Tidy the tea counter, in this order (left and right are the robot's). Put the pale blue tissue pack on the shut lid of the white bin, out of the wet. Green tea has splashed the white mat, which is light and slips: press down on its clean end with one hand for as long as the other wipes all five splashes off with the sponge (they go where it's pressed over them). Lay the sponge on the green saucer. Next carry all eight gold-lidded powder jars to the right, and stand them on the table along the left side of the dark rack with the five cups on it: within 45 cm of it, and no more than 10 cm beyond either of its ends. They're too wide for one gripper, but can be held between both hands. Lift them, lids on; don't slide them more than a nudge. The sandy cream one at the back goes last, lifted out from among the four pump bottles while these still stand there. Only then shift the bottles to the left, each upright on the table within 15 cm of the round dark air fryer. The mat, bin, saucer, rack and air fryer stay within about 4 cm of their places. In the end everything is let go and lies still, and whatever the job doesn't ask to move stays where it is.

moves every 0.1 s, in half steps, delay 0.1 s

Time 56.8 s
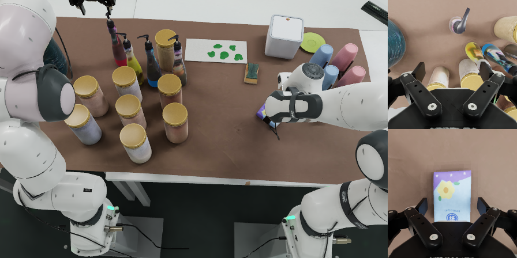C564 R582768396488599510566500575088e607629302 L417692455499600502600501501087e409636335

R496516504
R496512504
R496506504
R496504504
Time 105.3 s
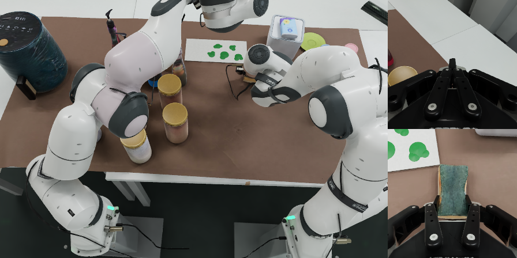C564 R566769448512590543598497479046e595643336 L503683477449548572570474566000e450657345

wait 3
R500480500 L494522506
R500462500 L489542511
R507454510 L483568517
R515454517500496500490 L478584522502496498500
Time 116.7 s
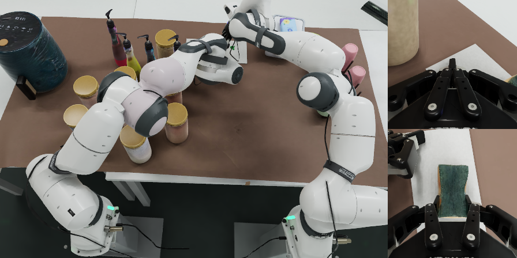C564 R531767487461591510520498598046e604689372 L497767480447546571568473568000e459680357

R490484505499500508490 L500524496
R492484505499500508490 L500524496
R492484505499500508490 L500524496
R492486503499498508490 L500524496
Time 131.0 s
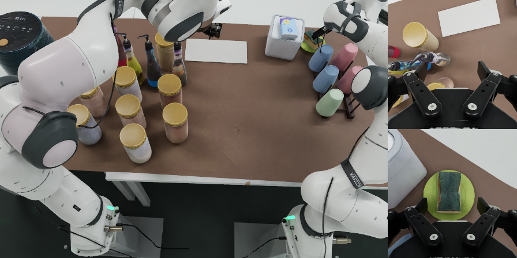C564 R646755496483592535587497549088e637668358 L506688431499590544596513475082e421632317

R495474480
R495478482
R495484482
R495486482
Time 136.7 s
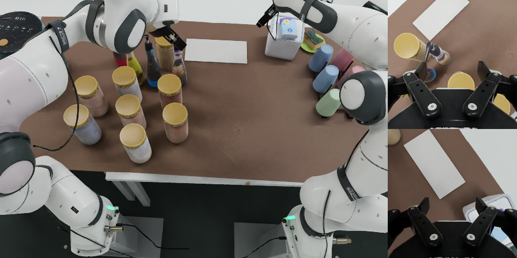C564 R569717476470592524560499580083e615646344 L487689424533588533566503425082e402630300

R434500455500492496500 L479508482503524492500
R426500451500490496500 L477510482501524490500
R441500456500492496500 L479508484501520492500
R440500454500490496500 L479510482503520492500
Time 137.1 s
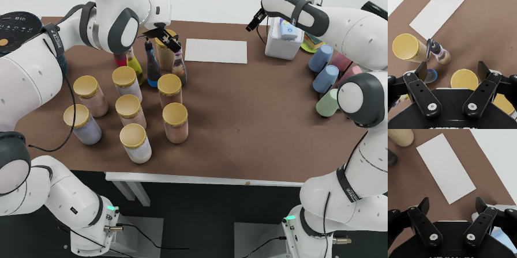C564 R558718471468592522555499583083e612645342 L484691423537588530560503420082e400630300

R438502450500490496500 L478514480503524492500
R430502447500488496500 L478516478503526490500
R444502454500490496500 L480512479503522490500
R444502450500488496500 L480516479503520490500
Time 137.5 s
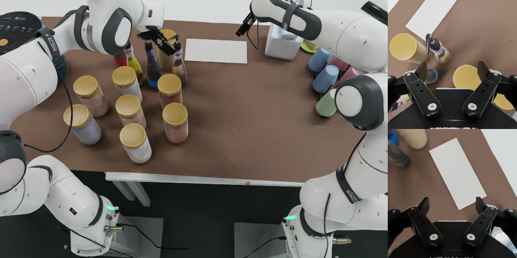C564 R547718466467592519550500587083e610644341 L481694422541587527553502415082e397630300

R442502448500486496500 L482518477503522490500
R433504441502484496500 L480522475503524490500
R448502450502488496500 L484518479503520492500
R448502446502486496500 L482520477503522490500
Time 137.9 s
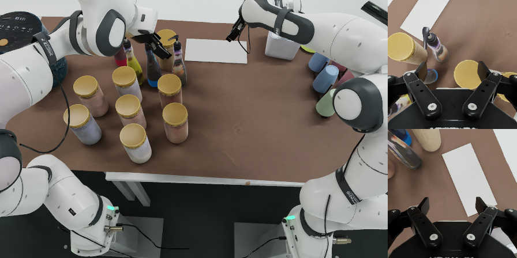C564 R537719459466593516543500590083e607643340 L478697421544586524546501411082e395631300

R448504442502484496500 L484524473503522490500
R439504436502482496500 L482530471503524490500
R452504447502486496500 L486524473503520490500
R450504444502486496500 L486526471503522490500
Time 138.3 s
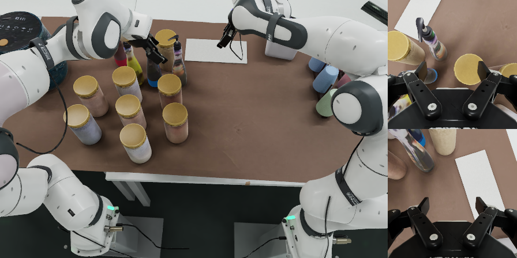C564 R527720452465593513535500594083e605642338 L475702420547586520538500408082e393631300

R449504440502484496500 L488530469503522488500
R443506432502482496500 L486536467503524488500
R456504443502486496500 L488530471503520490500
R456504441502484496500 L490530471503520490500
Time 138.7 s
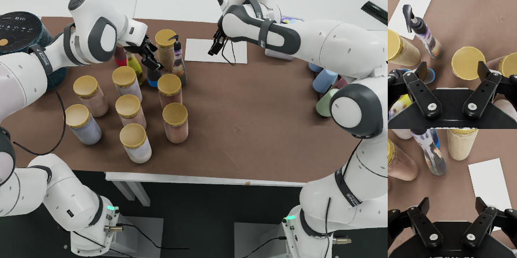C564 R518721444465593510527500596083e603642337 L472707417550585515530499405082e392631300

R455506437502482496500 L492532469505520488500
R449508430502480498500 L491538467505520488500
R459506441502484498500 L492530473503516488500
R459506437502484496500 L494530470503516488500
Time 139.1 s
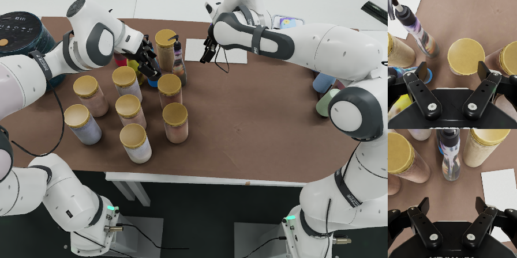C564 R509723436464593506518501598083e601641336 L470714415552585511523499403082e390631301

R459506433502482496500 L496530472505516488500
R452508425502480496500 L496536470505518488500
R463506439502484496500 L496528474505514490500
R467506438502484496500 L498524476505512490500
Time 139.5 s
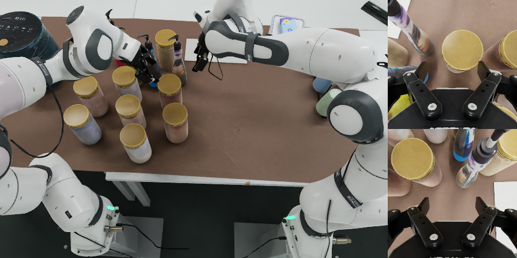C564 R501724427464593502508501600083e600640334 L469720412554584508517498401082e389632302

R472504442502486496500 L500518478505510490500
R474504444502486496500 L503514480505510490500
R478504449504488498500 L501512482505510490500
R483502455504490498500 L501508484505508490500
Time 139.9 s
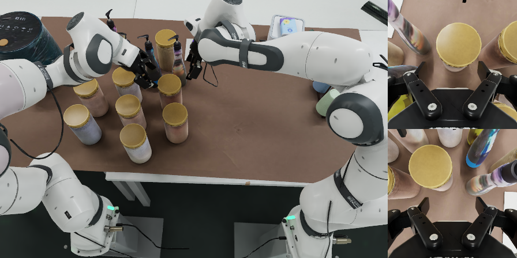C564 R495726419464593499500501600083e598640333 L468724410554584506513498401082e389632302

R492500469504492498500 L503504486503508490500
R496500474504494496500 L503502488503506490500
R496500476502494496500 L503500488503506490500
R494500476502496498500 L503502488505506490500
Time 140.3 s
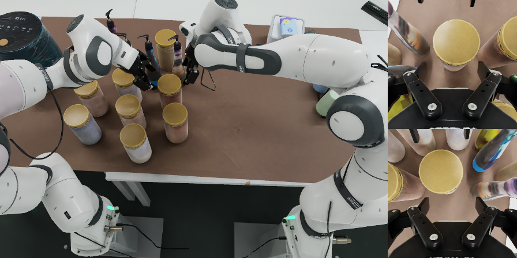C564 R493726415465593497496501600083e597640332 L468726409555583505512498401082e388632302

R494500476502496498500 L503502488505506490500
R494500476502494498500 L503502488505506490500
R494500476502494498500 L503502488503506492500
R497498480 L503500490503506492500
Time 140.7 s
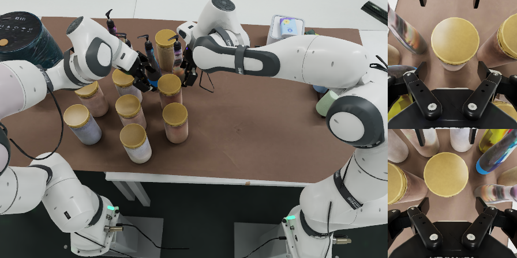C564 R491727412465593496493501600083e597640332 L468727408555583504510498401082e388632303

R499498484 L505498492505506492500
R503498488 L505496492505506492500
R505496492 L503496492503504492500
R506496494 L503496492503504492500
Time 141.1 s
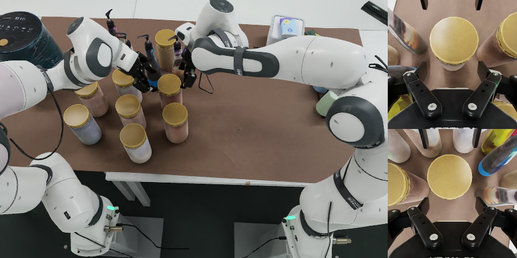C564 R490727411465593496492501600083e597639332 L468727408555583504510498400082e388632303

R506496496 L503496492503504492500
R504498496 L504496494503504492500
L502494494504502494500
L502494496
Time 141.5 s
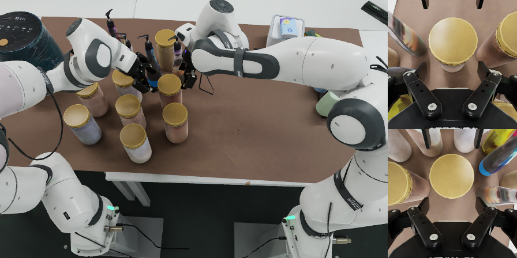C564 R491727410466594496492501600083e597639330 L468727408557582504508499400082e387632303

L502494496
R500500504 L502496498
R500500504
hold
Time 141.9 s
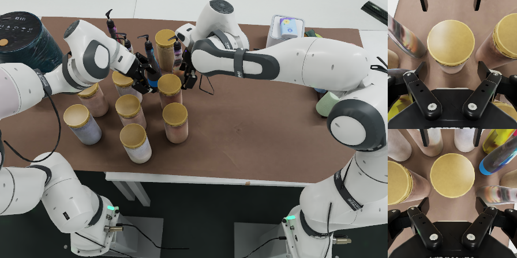C564 R491727410466594497492501600083e597638330 L468726407559581505508500400082e385633302

hold
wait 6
R494524500 L502526504
R492546501 L504550504
R488570501 L508574505
